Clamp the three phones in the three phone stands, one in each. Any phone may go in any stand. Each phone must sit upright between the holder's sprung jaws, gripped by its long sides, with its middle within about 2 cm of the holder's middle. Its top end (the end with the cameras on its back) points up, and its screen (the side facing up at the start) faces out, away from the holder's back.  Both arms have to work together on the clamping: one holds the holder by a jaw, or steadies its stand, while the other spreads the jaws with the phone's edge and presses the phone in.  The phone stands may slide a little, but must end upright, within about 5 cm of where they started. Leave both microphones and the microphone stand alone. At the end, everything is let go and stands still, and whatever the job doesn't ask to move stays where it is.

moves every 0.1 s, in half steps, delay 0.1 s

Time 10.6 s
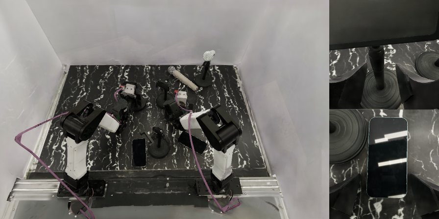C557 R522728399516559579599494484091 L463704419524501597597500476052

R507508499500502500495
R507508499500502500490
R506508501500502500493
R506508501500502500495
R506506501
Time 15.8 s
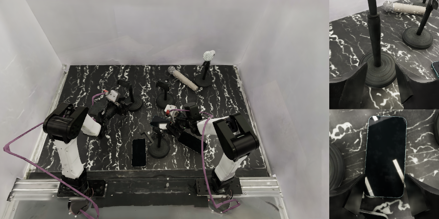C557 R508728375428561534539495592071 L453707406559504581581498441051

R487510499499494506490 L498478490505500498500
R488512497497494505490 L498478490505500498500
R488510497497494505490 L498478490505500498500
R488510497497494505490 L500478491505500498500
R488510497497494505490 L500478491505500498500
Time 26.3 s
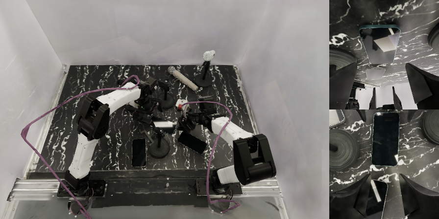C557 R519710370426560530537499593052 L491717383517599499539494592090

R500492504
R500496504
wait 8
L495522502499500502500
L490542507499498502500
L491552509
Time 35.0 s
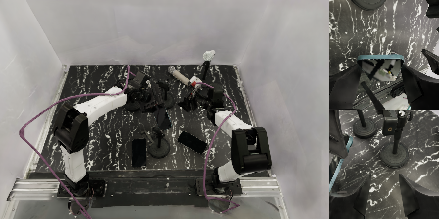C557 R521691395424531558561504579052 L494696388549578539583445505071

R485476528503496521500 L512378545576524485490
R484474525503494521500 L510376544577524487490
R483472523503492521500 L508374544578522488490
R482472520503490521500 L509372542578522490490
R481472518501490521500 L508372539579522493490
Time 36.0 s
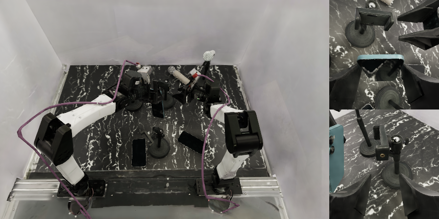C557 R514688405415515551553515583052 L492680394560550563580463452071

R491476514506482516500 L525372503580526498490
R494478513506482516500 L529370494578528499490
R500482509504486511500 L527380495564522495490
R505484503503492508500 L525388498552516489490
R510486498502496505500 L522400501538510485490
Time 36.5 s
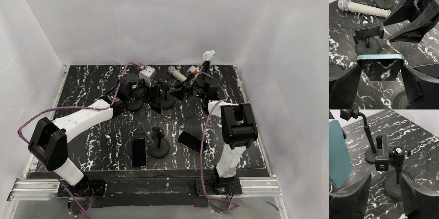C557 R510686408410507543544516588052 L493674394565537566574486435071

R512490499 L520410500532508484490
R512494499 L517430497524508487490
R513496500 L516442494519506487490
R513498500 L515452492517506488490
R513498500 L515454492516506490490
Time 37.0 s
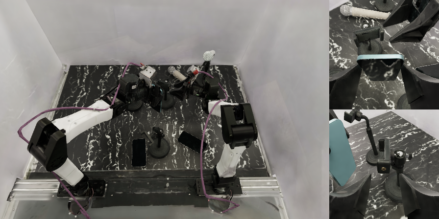C557 R510684407409505542542515589052 L493674394565536566574490433071

R513498501 L516450494516506490490
R513498501 L518448495517506488490
R513498501 L516452494514506489490
R513498501 L516458494513506491490
R513498501 L516458494513506491490
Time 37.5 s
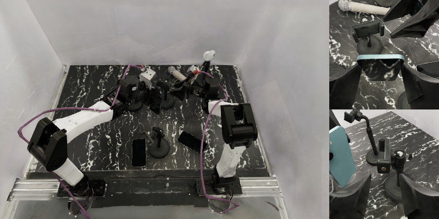C557 R510684407409505542542515589052 L492676393565538566574490433071

R511500501 L518456495513506491490
R507500499 L518456495513506491490
L517452497514506489490
L519450498514506489490
L519450498514506489490
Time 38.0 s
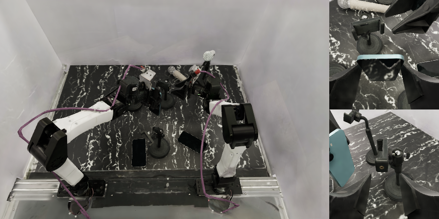C557 R512684408409505542542516589052 L492678393565540565574489433071

L519448498515506487490
L519448498515506487490
L521448499515506487490
L521446499517506488490
L521446499517506488490
L520446500517506488490
L521446499517506488490
L521446499517506488490
L521446499517506488490
R500500500 L500500500500500500490
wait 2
L503492504
L506486505504500495490
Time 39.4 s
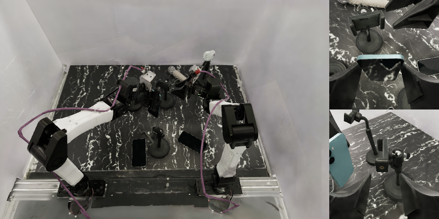C557 R512684408409505542542516589052 L491680392564543564574489434071

L506482505507500494490
L507478503507502494490
L509476504507502494490
L509474504508502493490
L509474504508502493490
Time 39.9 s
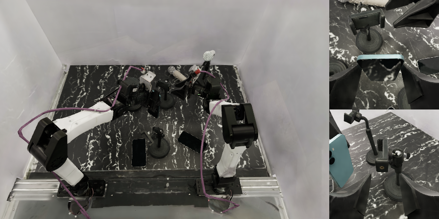C557 R512684408409505542542516589052 L491680391564543564574489434071

L509474504508502493490
L509474504508502493490
L509474504508502493490
L509474504508502493490
L509474504507502494490
L508478502507502494490
L506482501504502495490
L506482501
L505484498
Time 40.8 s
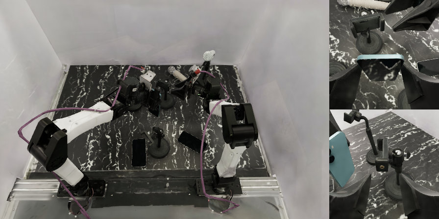C557 R512684408409505542542517589052 L491679392564541565574489433071

L505486498
L505486498
L505486498
L505484498
L505486498
L504486500
L505486498
L505486498
L505486498
L504486497
R500500500 L505486498
L505486498
L505486498
L505486498
L505486498
L505486498
L503486499
L503488499
L502488501
L502488501
L500488500
L500488500
L500488500
L500488500
L500490500
L500490500
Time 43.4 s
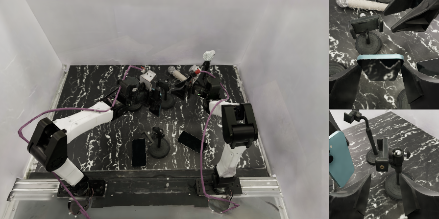C557 R512684408409505542542517589052 L492678392565540564573489433071

L502492501
L501496503
L501496503
hold
L501496503
hold
hold
hold
L501496503
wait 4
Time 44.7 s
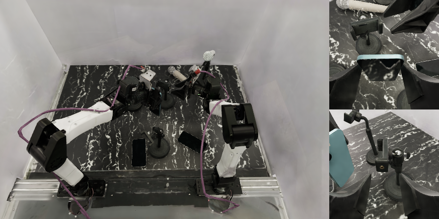C557 R512684408409505542542516589052 L492677392565539565573489433071

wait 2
R490500502498498499500
R481498502497496501500
R476496504
R477496507
R474496508497496501500
R470498508496494500500
R469500510495494502500
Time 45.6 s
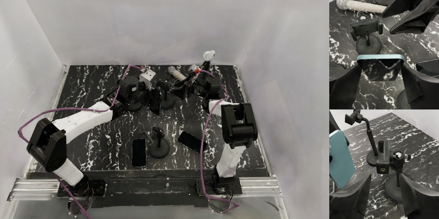C557 R510683408409504541541516590052 L492677392565539565573489433071

R466500511495494502500
R470502508493496501500
R475502506496496500500
R482500505
R486500507
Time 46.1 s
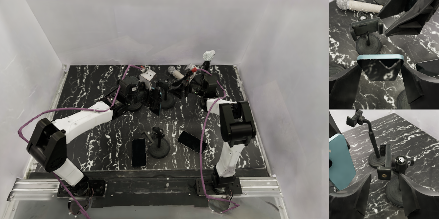C557 R507683409408504539539517590052 L492677392565539565573489433071

R486502507
R487502505
R487504505
R487504505
R487504505
R487504505
R487504505
R488504503
R490504502
R496502500
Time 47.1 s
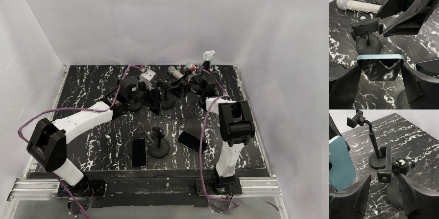C557 R506683409407504538538518591052 L492677392565539565573489433071

hold
hold
hold
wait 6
R501498503500502500460
R501498503500502500460
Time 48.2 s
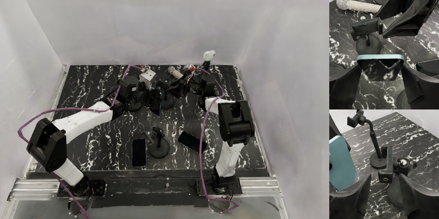C557 R505683409407505537538519591047 L492677392565539565573489433071

R502498501500502500460
R500498500502500501476
R501498498502500501476
R501498498502500501476
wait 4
R500500500 L517488521503506499490
R500500500500500500490 L533476542506510496490
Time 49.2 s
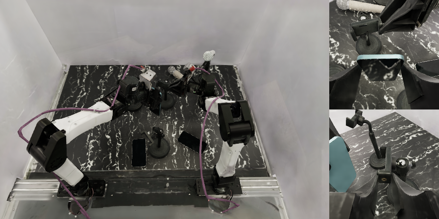C557 R506683409408505538539519590025 L492677392566539565573489433071

R500500500 L540470547507512494490
R500500500 L542466551510516493490
L537464548510516493490
L537460548510516493490
L523472531508512497490
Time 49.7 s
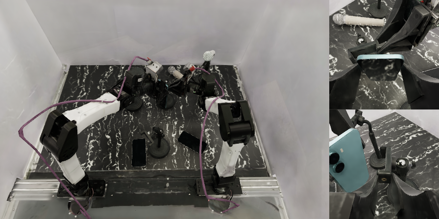C557 R506683409408505538539519590025 L501672402571534561568489427071

L516490523504510500490
L510504522502506501490
L506508520
L501506521
L498498519504502502490
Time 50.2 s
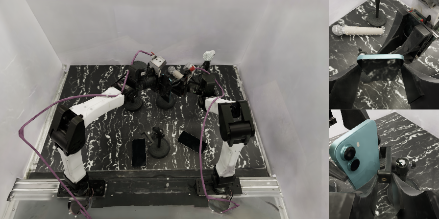C557 R506683409408505538539519590025 L504670407574531559565489425071

L498490519
L496492518
L493498514504500502490
L490500511503498504490
L488498507503496504490
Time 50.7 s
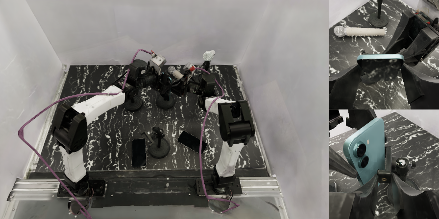C557 R506683409408505538539519590025 L504671409574531559565490425071

L485496504504494502490
L489500506501494503490
L490506507
L490506507
L491506505
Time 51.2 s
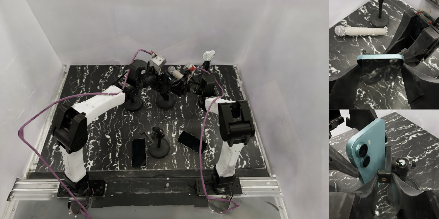C557 R506683409408505538539519590025 L504671410574531560565490425071

L491504505
L491506505
L491506505
L491506505
L491506505
L491506505
L491504505
L492506503
L495504502
L495506502
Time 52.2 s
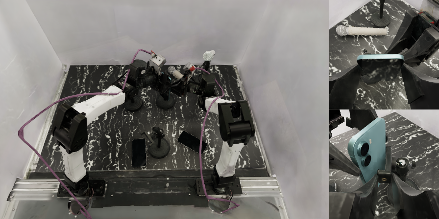C557 R506683409408505538539519590025 L504671410573531561566490426071

L495504502
L495504502
L495504502
L495506502
L495504502
L496504500
L496504500
L496504500
R493500488497494501490 L491500509504498500490
R485498475497486501490 L487494518510496498490
R489500477497488501490 L467496533512488503490
R495502478497488501490 L451498543513482506490
R501504478496490500490 L420498562516472512490
R508506479493490501490 L396502577518462517490
R519510487493494501490 L352508594519450525490
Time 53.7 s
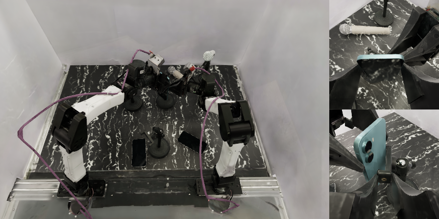C557 R506683410408505539539519590025 L502672412572532562567491427071

R526512492491498500490 L308514613519436531490
R535514496491502500490 L275518622519428535490
R543516502489506499490 L245522630518418542490
R543516502489506499490 L255520622516420541490
R541516502489506499490 L284514602515424538490
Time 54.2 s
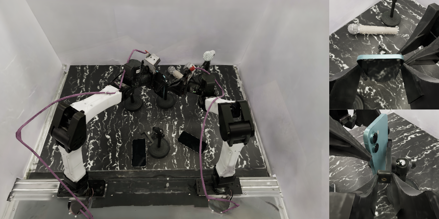C557 R506683410408505540540519590025 L496673416569531565570494429071

R544518501489504499490 L300510592515424538490
R544518501489504499490 L298510591515422538490
R544518501489504499490 L298510591515416538490
R544518501489504499490 L297512588514410540490
R544518501489504499490 L296512588515400543490
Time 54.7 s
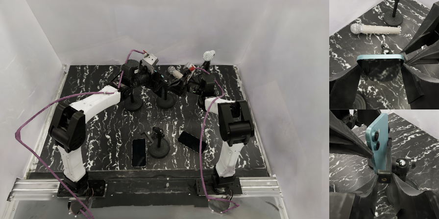C557 R505683410408505540540519590025 L495674416569530566570495429071

R544518501489504499490 L295512585515392544490
R544518501489506499490 L292512581514384546490
R544518501489506499490 L290510576513378548490
R541516497489502499490 L289508573512372550490
R536516493489500499490 L287504573513366552490
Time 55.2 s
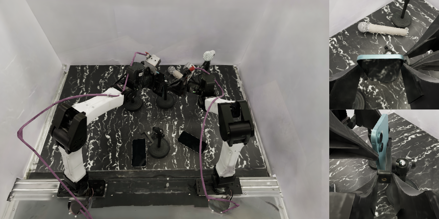C557 R505683410408505539539519590025 L495674417559530575579498439071

R529514485489496499490 L298500573513368548490
R520512476488490501490 L307494573515370544490
R516512475488488501490 L338492568513386537490
R510510474488488501490 L369490562512400530490
R506508474491488500490 L410486551512418521490
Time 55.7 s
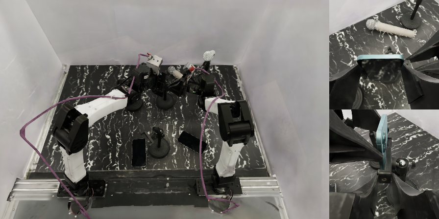C557 R505683409408505538538519590025 L495674417545532583588500452071

R500506471493486501490 L444484540512438512490
R498504477493488501490 L460482528509460504490
R495504482496492500490 L472482522507476499490
R496504489497494501490 L493484510505488494490
R497502496498498499490 L515484496502498490490
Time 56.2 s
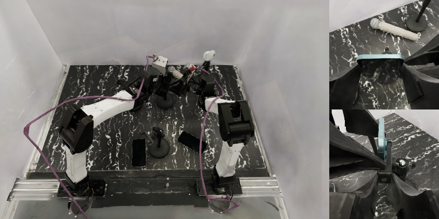C557 R505683410408504539539519590024 L499674416536532587592502461071

L514484498502498490490
L512484499502498490490
L508484502502496490490
L508484502502496490490
L508484502502496492490
L508484502502496492490
L508484502502496492490
L508484502502496492490
L507484503502496492490
L505484503503496493490
L507484503503498493490
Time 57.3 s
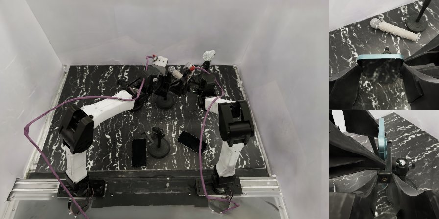C557 R505683410408505539539518590024 L499674416536532587592501462071

L507484503503498493490
L507484503503498493490
R500500500500500500514 L502496501501500498490
R499500502500500500509 L496506498498502504490
R519498493500500500508 L496506498
R536494488 L497506496
R548490483506500501507 L500506496498502504520
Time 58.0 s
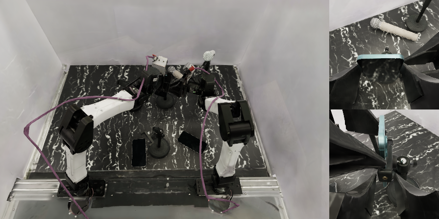C557 R506684409408506538538520590033 L499674416536533588592501462071

R557490478506502501507 L500504496498502504520
R544488476506502501517 L500504496498502504519
R528484478509500500513 L500506496
R517484482509498500509 L492500479
R516488485509500500500 L485492462
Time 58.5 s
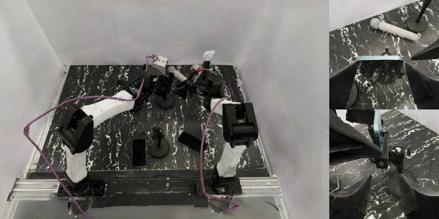C557 R513684407408506538539522590051 L499674416536532588592501462089

R517492488507500499500 L472484436
R515492487507502499500 L464474412
R515472476512502499500 L466496427486498498500
R516452466514502498500 L470530451469492495500
R516432452514502498500 L470574470454486494500
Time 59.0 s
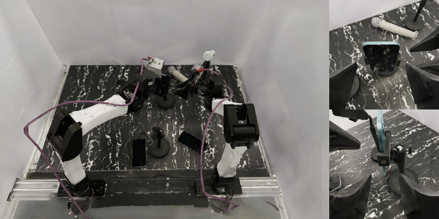C557 R514683406407506538538522590051 L495668407536530588593498462089

R514422447514502498500 L470610470441482499500
R507426437509502500500 L472606469439480498500
R502438435502502501500 L479602466439480498500
R500464447 L482586463450486499500
R494470446491502500500 L486580458452486499500
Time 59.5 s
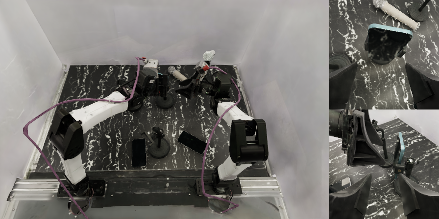C557 R515666396407503538538515591051 L492677405529548583596484476089

R489472439484502501500 L490576456453484498500
R486476440481502502500 L495568458455486497500
R478470430480504504500 L501568452453484496500
R476474429479504503500 L506568445454484494500
R477484436477506502500 L508564446456484495500
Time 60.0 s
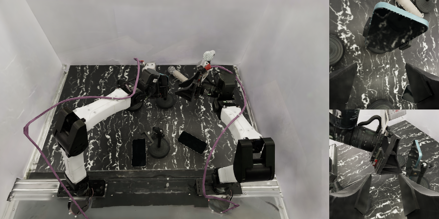C557 R513656384407504535535520591051 L493683402525560576596473490089

R477486436474508503500 L516562443455482492500
R477490436471510504500 L524560439454480490500
R483500452474512503500 L523554442460486492500
R483504450475512502500 L524556439457482489500
R483508452471514500500 L526556439455480488500
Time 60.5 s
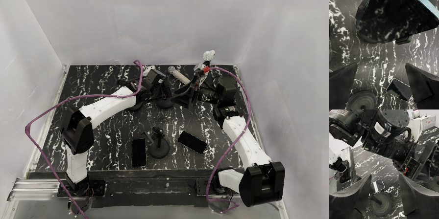C557 R508649370406505534534530589051 L497687398524569568592462507089

R478514448470514499500 L535554439450474483500
R479512446471514500500 L540556437449474483500
R483516452474516499500 L538558434447472482500
R486520460474516499500 L535560435447470482500
R487526465475516497500 L532560436446470484500
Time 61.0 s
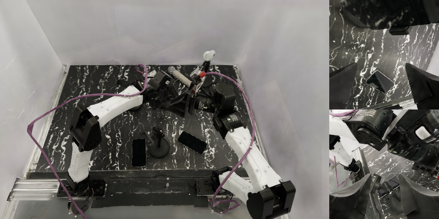C557 R503646357407510534535542584051 L506690394526577558582451529089

R488530470478516496500 L534558436445470485500
R489532473480516495500 L532560436444470487500
R490532473483516494500 L531560433443470489500
R493532472486516493500 L527566429440470492500
R493532472486516493500 L528568427438470495500
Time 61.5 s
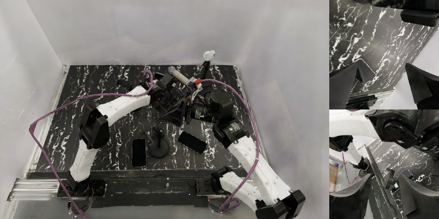C557 R500648347408515535538551577051 L515695389530584545566448555089

R493532468486516491500 L527574420436470499500
R494534466486516491500 L525578413434472504500
R500534462489516490500 L521586397433476511500
R506532459491516491500 L519588389435480516500
R508530473493516492500 L504580398442486519500
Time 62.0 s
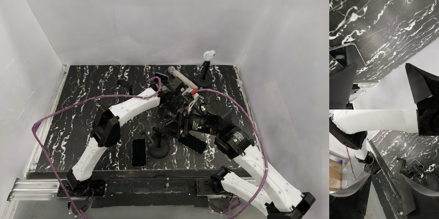C557 R498650335409522535541555573051 L525703382530591527550460577089

R515530467493516492500 L490574398449494525500
R520532467493516492500 L478564406455500525500
R521528465493514492500 L472558414460504528500
R513528486494514493500 L470556413463506527500
R507522510498514495500 L471556416465508528500
